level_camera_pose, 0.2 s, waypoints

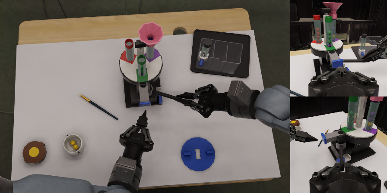R 98 1056 350, -74 62 27, 34 0 94, 10. L 0 1037 300, 23 38 90, 97 0 -25, 0. Camera 1147, 0 95 32, 100 0 0
R524764337426562527534500594010 L500759325523538590597500475000

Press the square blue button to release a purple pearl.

R523764338426561527534499594000
